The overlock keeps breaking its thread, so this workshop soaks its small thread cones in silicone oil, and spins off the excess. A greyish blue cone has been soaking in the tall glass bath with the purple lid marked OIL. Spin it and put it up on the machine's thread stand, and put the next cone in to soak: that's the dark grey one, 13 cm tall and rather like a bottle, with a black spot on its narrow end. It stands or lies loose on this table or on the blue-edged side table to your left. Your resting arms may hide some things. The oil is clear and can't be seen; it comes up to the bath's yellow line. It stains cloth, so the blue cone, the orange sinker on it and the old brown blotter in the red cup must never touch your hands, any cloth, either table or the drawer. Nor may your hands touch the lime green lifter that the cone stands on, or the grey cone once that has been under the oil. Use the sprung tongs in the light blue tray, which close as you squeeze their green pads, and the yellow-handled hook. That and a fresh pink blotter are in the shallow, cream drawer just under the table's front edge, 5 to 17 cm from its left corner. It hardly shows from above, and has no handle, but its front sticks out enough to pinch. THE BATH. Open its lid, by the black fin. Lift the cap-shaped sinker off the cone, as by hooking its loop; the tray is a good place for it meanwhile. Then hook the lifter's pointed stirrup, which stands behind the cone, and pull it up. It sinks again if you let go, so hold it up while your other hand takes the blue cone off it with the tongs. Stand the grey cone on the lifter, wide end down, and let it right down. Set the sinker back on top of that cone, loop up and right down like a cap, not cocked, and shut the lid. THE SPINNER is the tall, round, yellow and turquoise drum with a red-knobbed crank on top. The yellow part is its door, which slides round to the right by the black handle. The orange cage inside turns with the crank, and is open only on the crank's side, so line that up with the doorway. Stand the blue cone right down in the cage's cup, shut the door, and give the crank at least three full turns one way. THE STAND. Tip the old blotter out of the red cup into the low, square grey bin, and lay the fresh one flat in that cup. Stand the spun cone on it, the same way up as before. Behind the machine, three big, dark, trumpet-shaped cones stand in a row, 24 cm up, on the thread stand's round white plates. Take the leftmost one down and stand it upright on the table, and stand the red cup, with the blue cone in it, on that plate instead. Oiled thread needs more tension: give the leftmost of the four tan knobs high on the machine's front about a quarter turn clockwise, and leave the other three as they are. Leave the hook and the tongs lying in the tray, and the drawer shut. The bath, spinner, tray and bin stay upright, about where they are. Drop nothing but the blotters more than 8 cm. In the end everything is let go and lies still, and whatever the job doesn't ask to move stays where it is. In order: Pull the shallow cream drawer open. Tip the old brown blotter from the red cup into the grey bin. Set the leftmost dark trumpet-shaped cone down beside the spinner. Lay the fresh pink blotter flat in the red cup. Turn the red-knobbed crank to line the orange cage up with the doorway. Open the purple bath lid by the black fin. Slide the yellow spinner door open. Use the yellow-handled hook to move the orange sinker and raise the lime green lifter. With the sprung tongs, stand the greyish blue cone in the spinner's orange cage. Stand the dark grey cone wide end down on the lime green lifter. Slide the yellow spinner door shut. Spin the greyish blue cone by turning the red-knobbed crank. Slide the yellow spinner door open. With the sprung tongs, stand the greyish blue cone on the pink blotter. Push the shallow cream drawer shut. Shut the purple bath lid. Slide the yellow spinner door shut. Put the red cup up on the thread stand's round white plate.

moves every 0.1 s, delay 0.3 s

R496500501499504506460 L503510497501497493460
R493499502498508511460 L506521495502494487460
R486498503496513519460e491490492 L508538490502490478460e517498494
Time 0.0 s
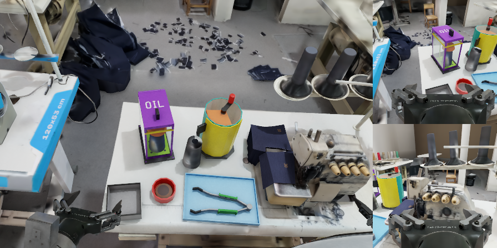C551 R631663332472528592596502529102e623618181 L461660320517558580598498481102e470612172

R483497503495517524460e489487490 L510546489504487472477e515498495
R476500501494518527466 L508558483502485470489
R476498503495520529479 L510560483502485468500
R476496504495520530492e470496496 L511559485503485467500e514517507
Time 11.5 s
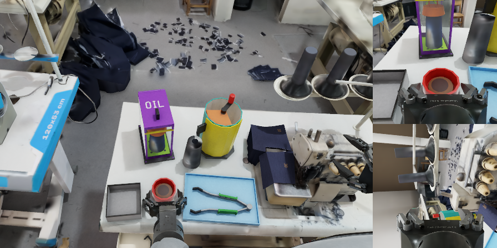C551 R605640352468529590515596475083e667605204 L497711350492554584600500509087e465645208

R485470554504488462500
R495471557503489459500e491523595
R504465563503489456500e478529597
R507461566502490455500e471518601
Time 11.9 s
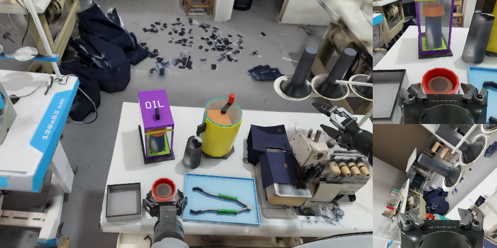C551 R593631371468540586563577488083e683607245 L497711350492554584600500509087e465645208

R510459566503491457500e471497597
R509461562502491460500
R506478536501496478500
R500489514501500495500e497490515
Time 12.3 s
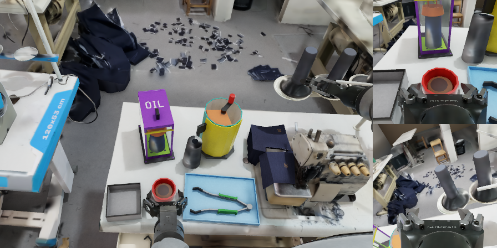C551 R594623392484555582596527502083e677613278 L497711350492554584600500509087e465645208

R501499502e502495501
R502498502
R502498501
R502498501
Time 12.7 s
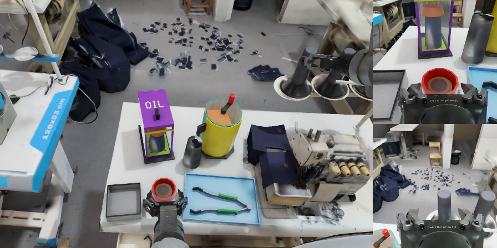C551 R595616404494557582600500508083e670609297 L497711350493554584600500509087e465645208

R501498501
hold
hold
hold
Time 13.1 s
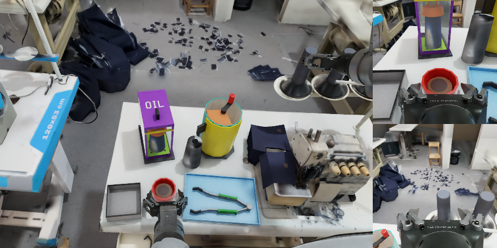C551 R595616404494557582600500507083e670609297 L497711350493554584600500509087e465645208

hold
R505506510500500500491 L500500500500500500460
R510512520500499500491 L500500500500500500460
R510520524499500500493e505490500 L500500500500500500460
R509523525e504487504 L500501500500500500460
R504520526 L500501500500500500460
R501520526 L499500500500500500460
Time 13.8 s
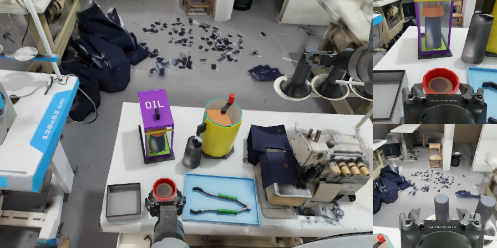C551 R597618410493556583600500508076e670608297 L497711350493554584600500509076e465645208

R498513515e500490507 L499486500
R500506504e507482502 L500472500
R502500500 L495460501500505506490
L490458500500511511490
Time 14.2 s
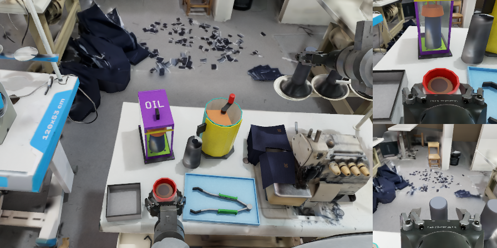C551 R598625419494556582600500507075e670606300 L497711349493555584600500509076e464644208

R499501499e506486500 L481466500500518521490
Re507482500 L479477498499525528490
L478485496499528531490
L478486497499528531490
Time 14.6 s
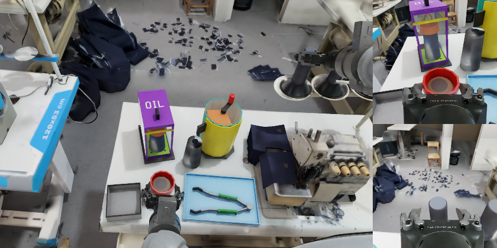C551 R598626420494556582600500507075e671602301 L494697349495555583599513497076e454639209

L477489496498528532490
Re506482501 L477488497498528532490
Re507479501 L478490496498528532490
R503499501 L479491496498528532490
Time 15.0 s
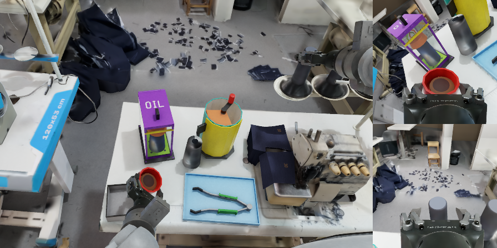C551 R598625420494556582600499507075e672598301 L484691348503557582574553460076e428620219

L480496495498528531490
L481499495498528531490
Re504485500 L484504494497528531490
Re504484500 L485507495497528531490
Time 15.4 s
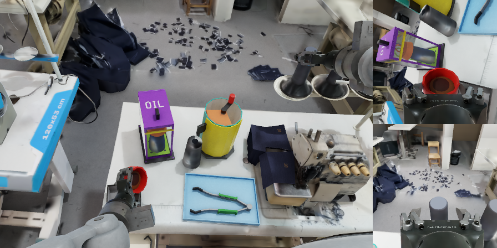C551 R598625420494556582600499508075e674594301 L475688346508563577520575437076e412596234

R502499501 L485508496501527531490
L485508496504526531490
L489508496511521528490
L492504498519518524490
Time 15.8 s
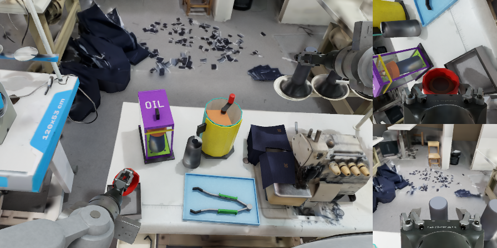C551 R598626420494556582600499507075e674591302 L470689344509569572457568440076e408584241

Re503487500 L496507494523516520490
Re503487500 L496506495527514518490e511539473
L494508495515507510490e509528477
L489510496502499503490
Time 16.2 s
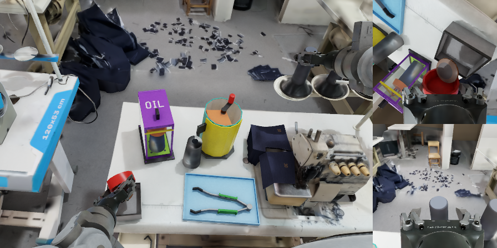C551 R598626420494557582600500508075e674590302 L467689344507555583418551474076e409587239

L496497504
hold
hold
hold
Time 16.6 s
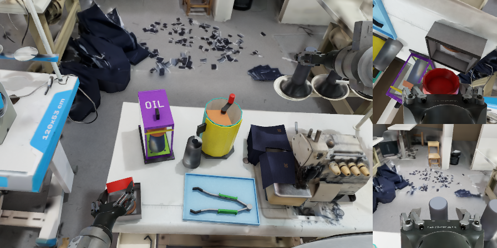C551 R598626420494556582600499507075e675588302 L466691343510540591410543490076e411595233

hold
hold
hold
hold
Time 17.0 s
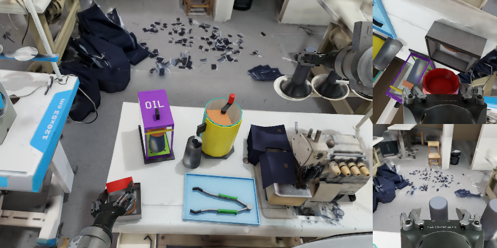C551 R598626420494556582600499507075e675587302 L466691343509540591410543490076e411595233

R500500500500500500460 L503499501498496493490
R500500500500500500460 L506498502496493486490
R500500500500500500460 L513494504495489477490
R500500499500500500460 L516494506494485472490e510518476
R500500499500500500460 L520492506494484468490e515526466
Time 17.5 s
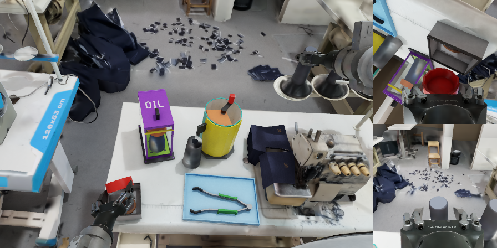C551 R598626420494556582600500507058e675587302 L466691343508541591414549485076e412596232

R500500500500500500460e502491500 L518492506494482466490
R499487500e502487501 L519492507496482466490
R499473500 L523493507497483465490
R483469506 L524499505498483465490e543545458
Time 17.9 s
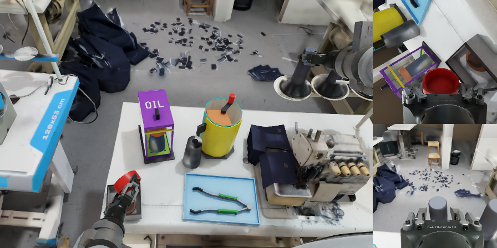C551 R598626420494556582600500507050e675587302 L472690345506547588448577463076e416603224

R466474510502499501490 L524500507500482466490e555551456
R443488512501497501490 L520507505498479465490
R436494516 L516508507498478465490
R431499516501498500490 L516508509497477464490
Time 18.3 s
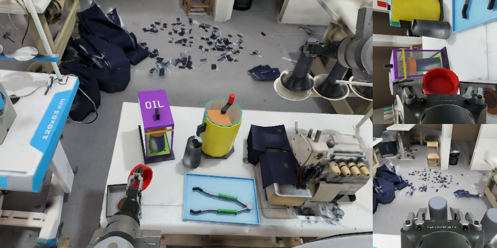C551 R594618421494557582600500507050e672584306 L481688347508546588504588453076e430618211

R435500516501497500490 L516509509496476464490
R458511512 L516508510496476464490e573532489
R477522508501499500490 L515510510496476463490e571526494
R495533504 L514512509496476463490
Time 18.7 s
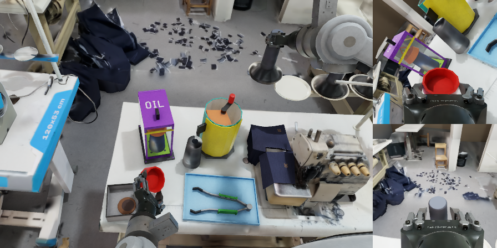C551 R568617426491557582599500511050e657585321 L489693349503548588563568461076e454635201

R502536501499499499490 L513513509495476465490
R508533500 L509524507496483475490e531510509
R512530501 L506532506498489485490e505507511
R511531501 L502532501498495494490
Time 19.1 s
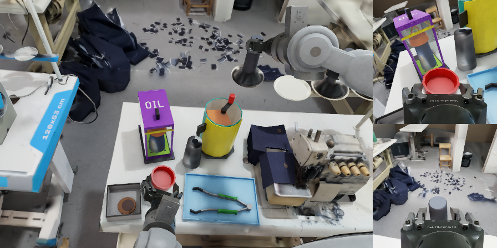C551 R560626428489556582599500513050e649589326 L496697353500552585597520488076e481645199

R510533500500502500490 L504522500
R507534500500503500490 L501514501e479501506
R504534500500503500490e495521496 L502512501e472501507
R501534500e493523496 L502506501
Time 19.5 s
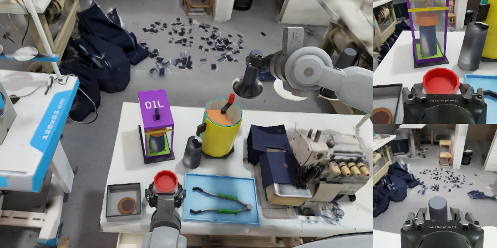C551 R563639429490556582599500512050e651594323 L498708354498555584600500502076e488647203

R500534500500502500490 L503502500
R501519501 Le485499504
R499506500 Le485499504
R500497502
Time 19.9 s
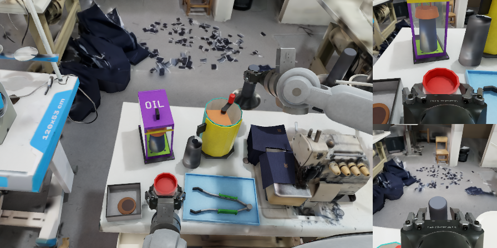C551 R565653428493557582600500509050e650601321 L498711354498555584600500502076e482648204

R500497502 L502501501
R500497501
R499498501
hold
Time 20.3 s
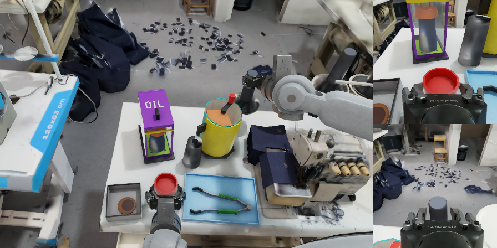C551 R565657428494557582600500508050e649603321 L498711354498555584600500502076e479648205

hold
hold
hold
hold
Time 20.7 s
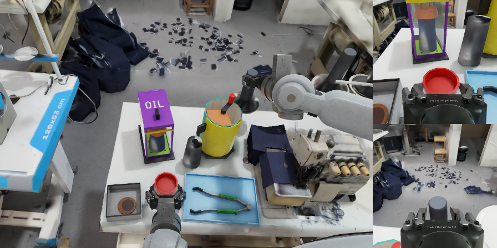C551 R565657429494556582600500508050e649603321 L498711354499555584600500502076e479648205

R500509500 L500500499500500500514
R500518500 L500500499500500500513
R500525498499501500490 L500500499500500500510e483498504
R501524498 Le479498506
R501520499 L501490500
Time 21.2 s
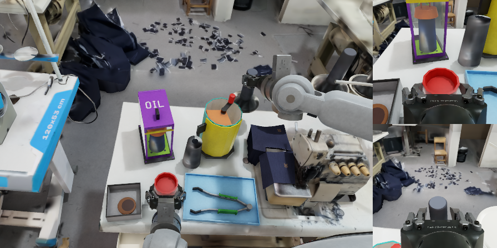C551 R565658429494556583600500508050e648604321 L498711355499554584600500502081e478648205

R503519499 L501483498
R504518499e500512494 L499472494
R505518498e500512493 L497466491500501500500e476489493
R505519498 L491468480497508502500e454478491
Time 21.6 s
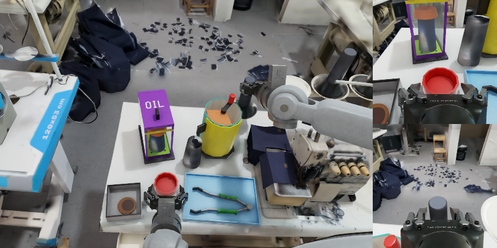C551 R565666429494556583600500507050e647607321 L499710354499555584600500502087e473646206

R506517499 L487474471494515505500
R507517499 L481483464491518507500
R507518499 L480488463491520507500
R508518499 L477495455489525509500
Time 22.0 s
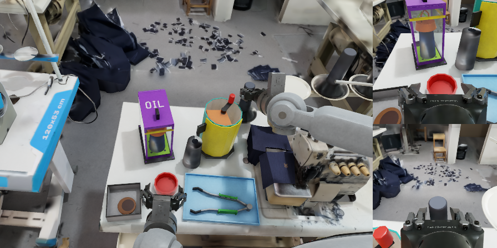C551 R567672429494556583600500507050e647610319 L496699347504558581600502494087e463640202

R508517498 L475499447486530510500e414411522
R508516498 L478506447487534511500e422406537
R507515499 L482513449489536511500
R505514499 L484525453489534510500
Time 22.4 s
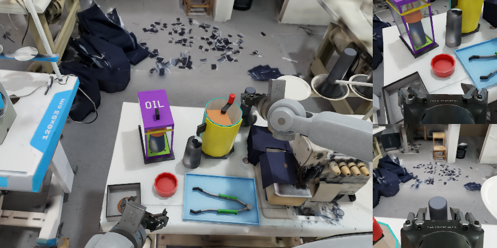C551 R569678429494556583600500507050e647612318 L487697329522572566591509460087e437617201

R504512499 L486529461490533509500
R501508498e499507496 L488526474492526508500
R500504498e500506496 L489524482494519506500
R499502499 L492521489495516505500
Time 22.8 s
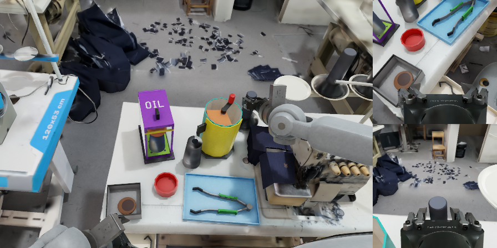C551 R571683429494556583600500507050e647613317 L481703309538585537557511418087e414588217

L490520491495515506500
L490519494496515506500
R499501499 L490520494496515505500
L491520494495515505500
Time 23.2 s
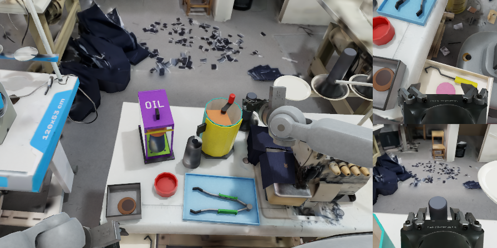C551 R572684429494556583600500507050e647615316 L477713302537591518528507404087e409585232

L490519495495514505500
L495510498498507502500
L498503500
hold
